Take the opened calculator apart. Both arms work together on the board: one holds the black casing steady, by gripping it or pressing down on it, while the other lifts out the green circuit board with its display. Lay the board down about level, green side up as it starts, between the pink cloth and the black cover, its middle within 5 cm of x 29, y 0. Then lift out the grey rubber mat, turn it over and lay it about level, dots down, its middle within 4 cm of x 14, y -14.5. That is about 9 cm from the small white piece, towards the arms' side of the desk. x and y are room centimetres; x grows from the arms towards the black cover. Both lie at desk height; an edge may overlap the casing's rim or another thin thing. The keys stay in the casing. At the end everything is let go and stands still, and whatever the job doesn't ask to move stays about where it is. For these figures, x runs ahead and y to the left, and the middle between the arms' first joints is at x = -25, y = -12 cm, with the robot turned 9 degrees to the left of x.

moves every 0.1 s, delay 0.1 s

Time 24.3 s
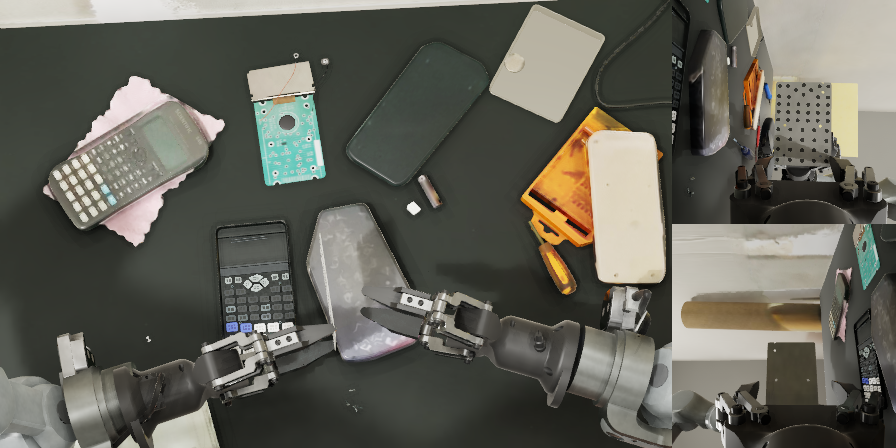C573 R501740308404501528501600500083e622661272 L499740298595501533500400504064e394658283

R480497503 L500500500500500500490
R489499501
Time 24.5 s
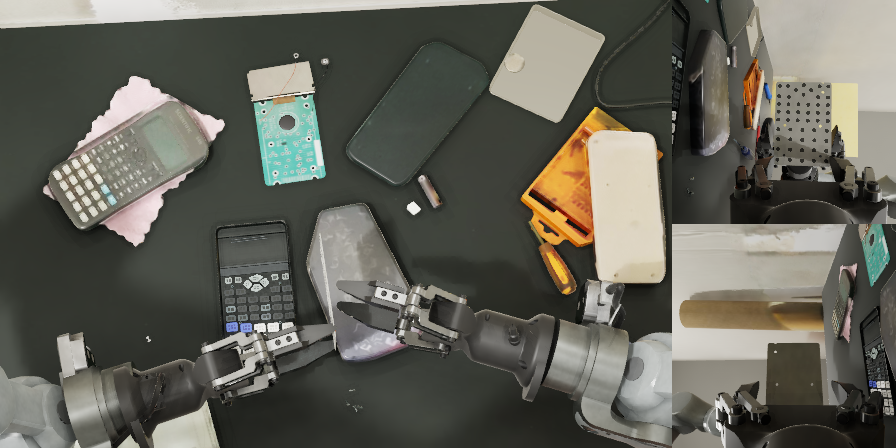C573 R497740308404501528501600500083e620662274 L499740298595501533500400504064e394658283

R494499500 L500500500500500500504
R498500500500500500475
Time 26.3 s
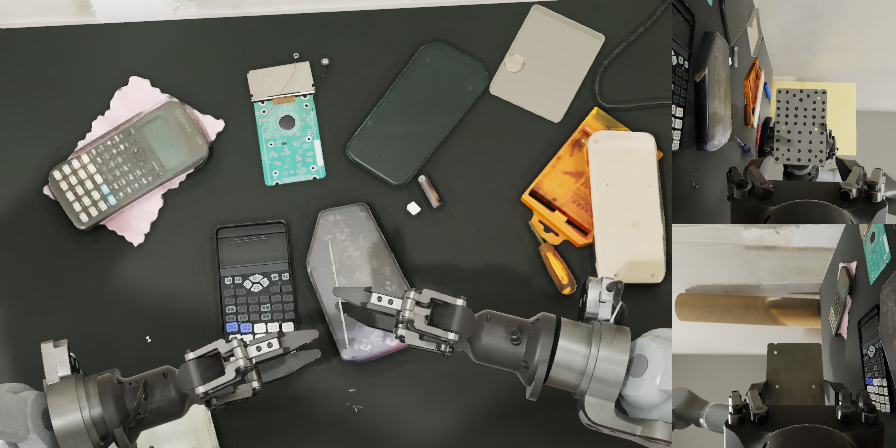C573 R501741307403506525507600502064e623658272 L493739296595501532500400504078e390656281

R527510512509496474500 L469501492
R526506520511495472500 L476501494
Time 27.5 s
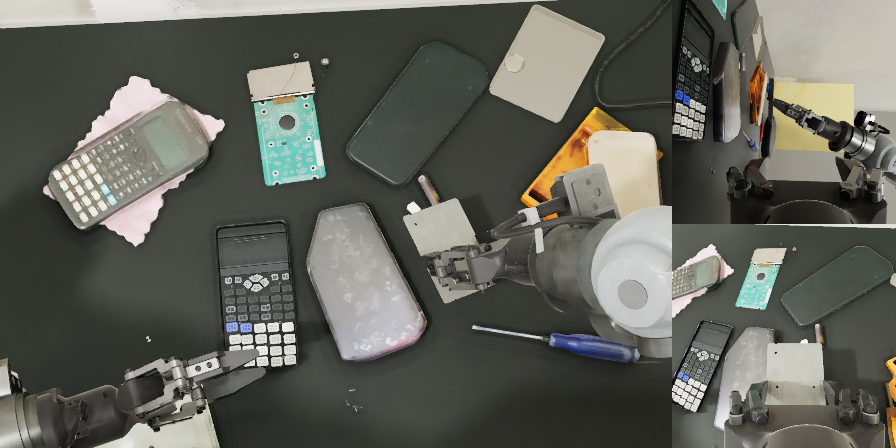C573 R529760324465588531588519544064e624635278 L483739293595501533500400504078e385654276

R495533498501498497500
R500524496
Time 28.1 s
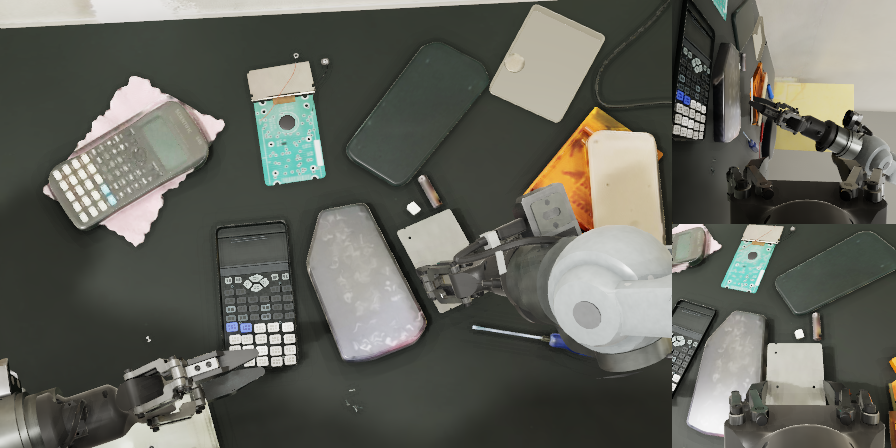C573 R527768324467589531587517546064e619639284 L483739293595501533500400504078e385654276

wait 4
R499504500
R498507499
R498507498
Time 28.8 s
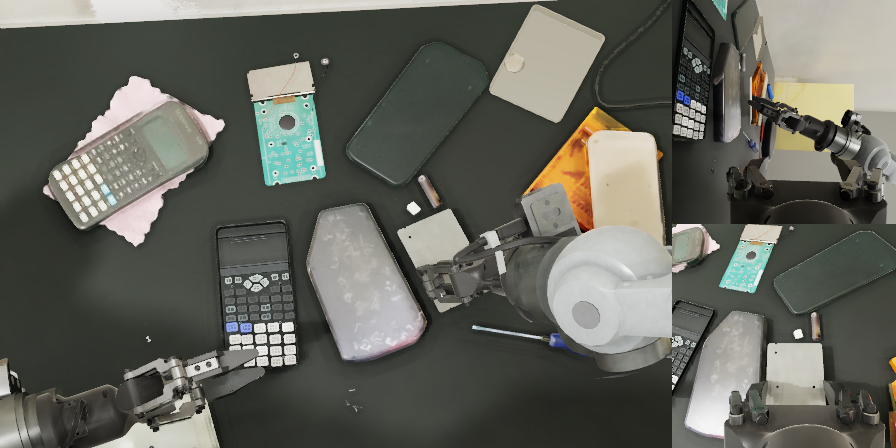C573 R527769324467589531588517545064e618639284 L483739293595501533500400504078e385654276

R498506498
R498506499
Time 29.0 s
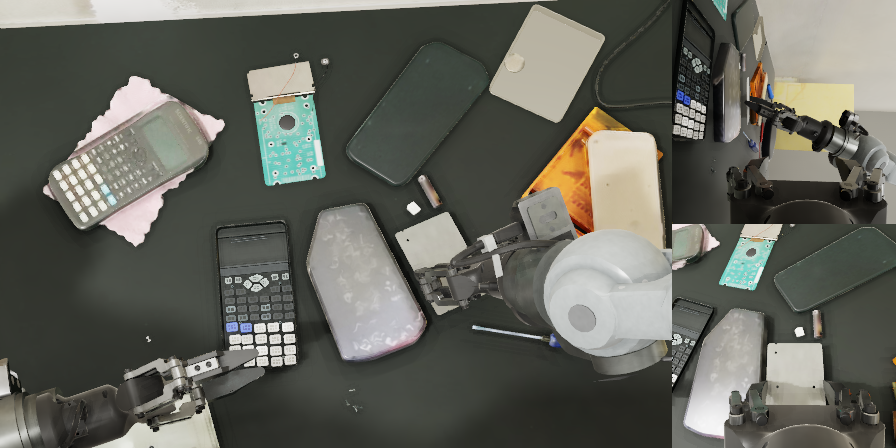C573 R527770323467589531587517545064e618640285 L483739293595501533500400504078e385654276

R498505499
R498503499
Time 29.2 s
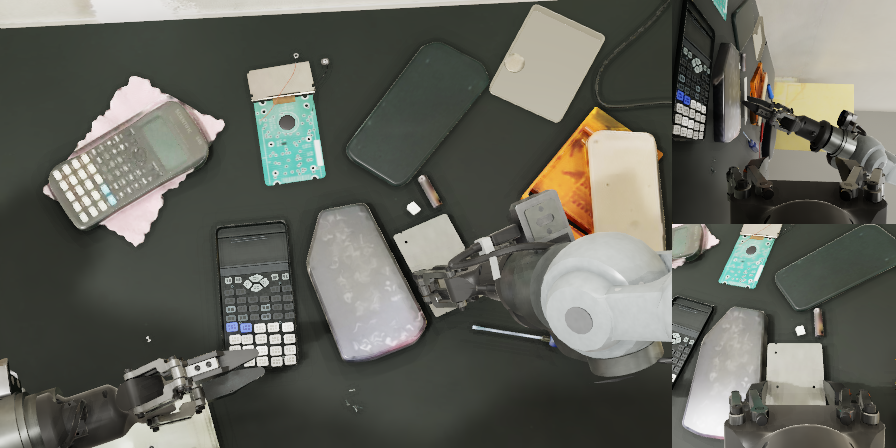C573 R526771323467589531587517545064e617641285 L483739293595501533500400504078e385654276

R498503499
R499502499
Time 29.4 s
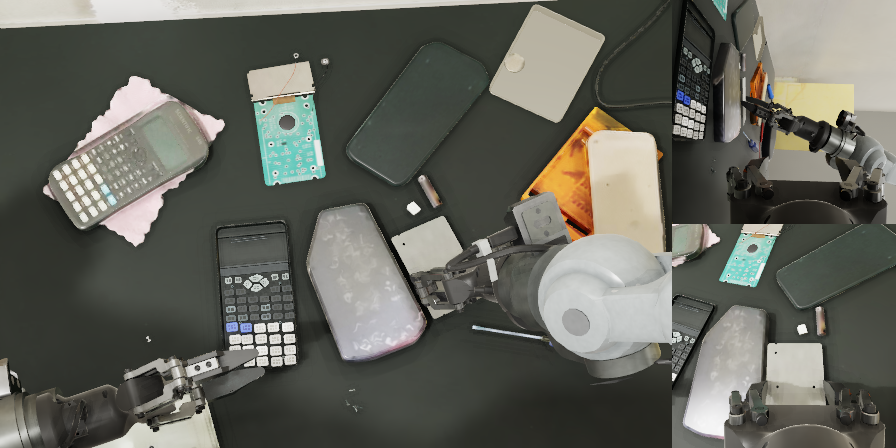C573 R526772323467589531587517546064e617641286 L483739293595501533500400504078e385654276

R499501499
R500500500
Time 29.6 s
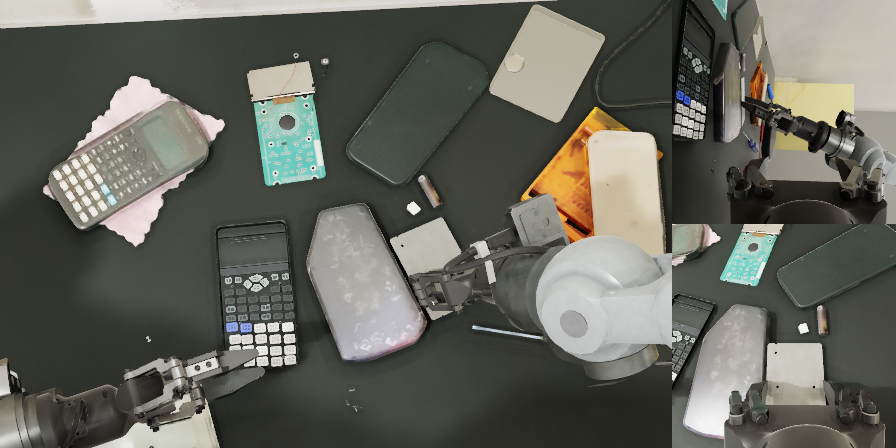C573 R526772323467589531587517546064e617641286 L483739293595501533500400504078e385654276

hold
R500500500500500499514
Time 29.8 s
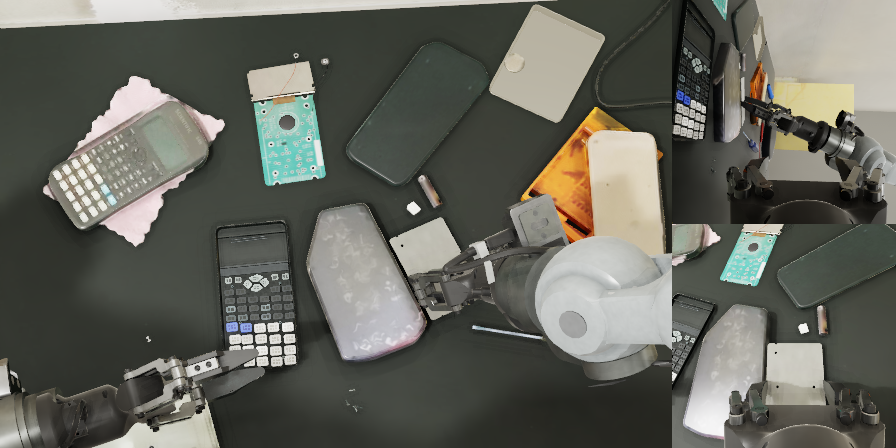C573 R525772323467589531587517546064e616642286 L483739293595501533500400504078e385654276

R500500500500500499506
hold
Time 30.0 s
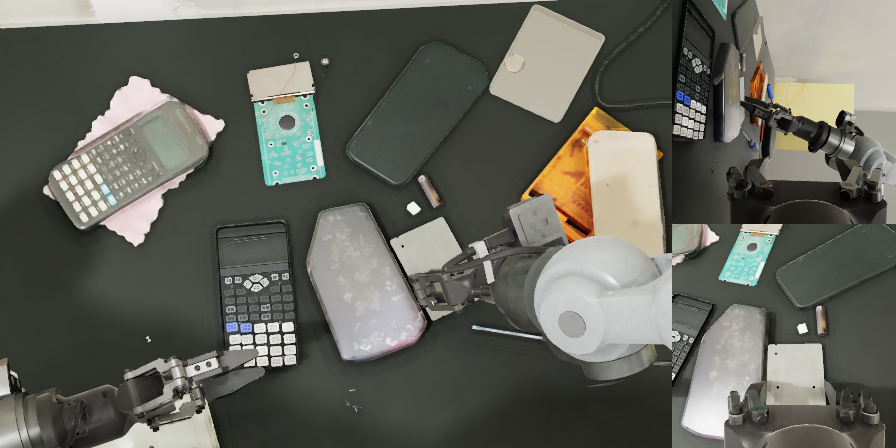C573 R526772323467589531588516546072e616642286 L483739293595501533500400504078e385654276

hold
hold
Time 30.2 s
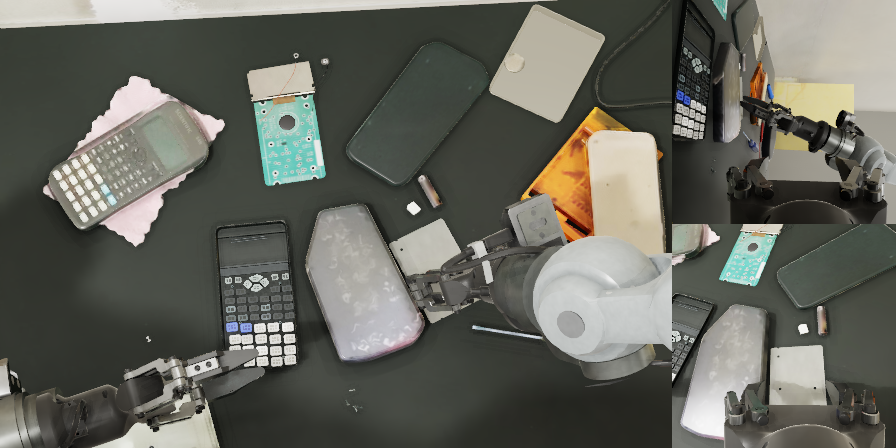C573 R525772323467589531588516546071e616642286 L483739293595501533500400504078e385654276

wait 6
R501495500
R502490499
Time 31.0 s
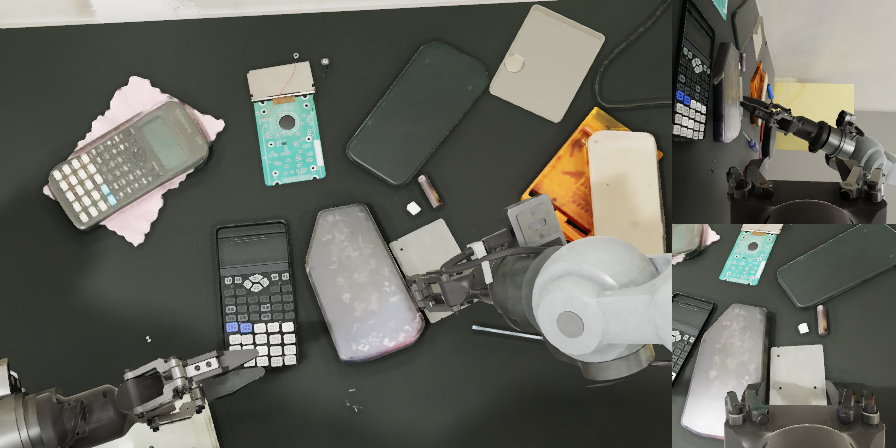C573 R525772322468589531587516546071e616641286 L483739293595501533500400504078e385654276

R505478498
R507468496
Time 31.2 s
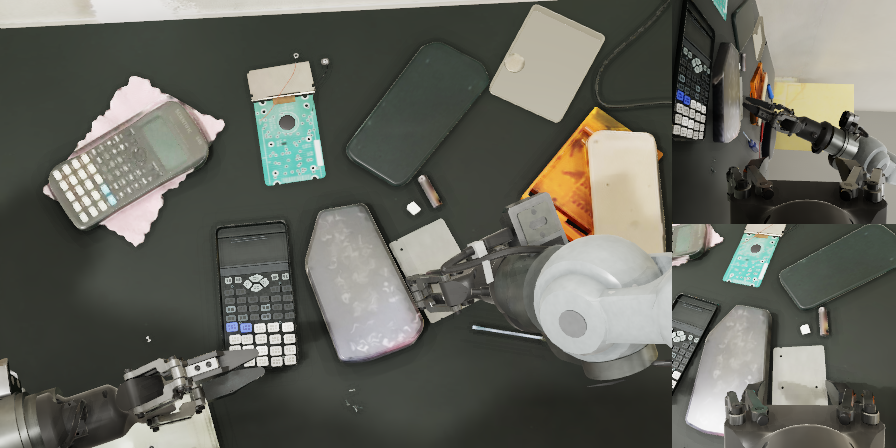C573 R526768322468590530587516546071e618639284 L483739293595501533500400504078e385654276

R507463496
R508462496
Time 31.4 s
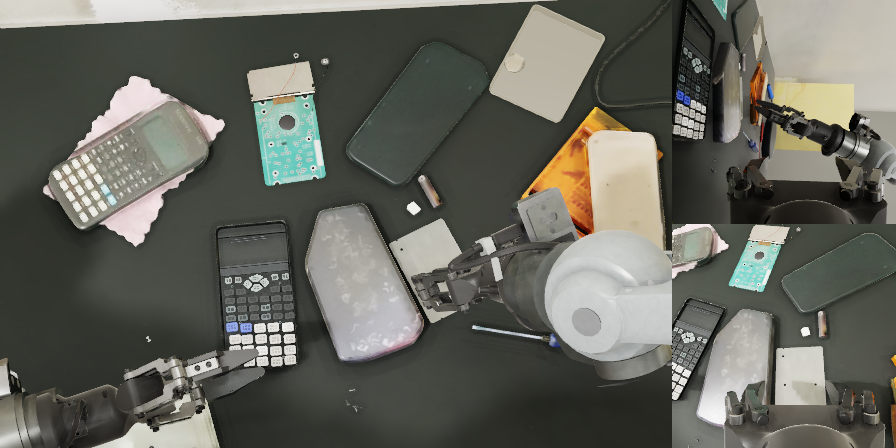C573 R527761320468590530587516546071e621636281 L483739293595501533500400504078e385654276

R507470498
R506477499
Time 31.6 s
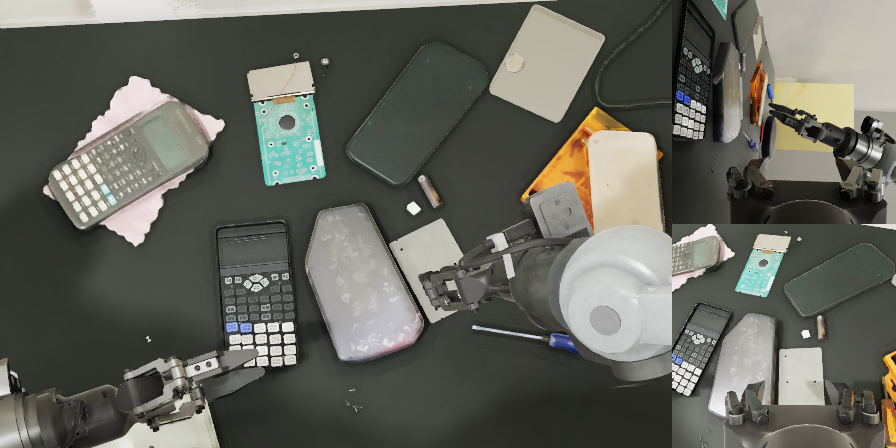C573 R528754319467590530587516546071e624633278 L483739293595501533500400504078e385654276

R504488500
R502496501
